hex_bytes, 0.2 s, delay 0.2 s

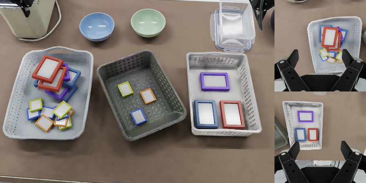R 347 514 489, 6 100 0, 100 -6 0, 88. L -354 567 564, 0 100 1, 99 0 -15, 87. Camera 858, -1 88 48, 100 1 0

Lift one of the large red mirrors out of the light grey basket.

79975693682680072E00278E87593B829833841000
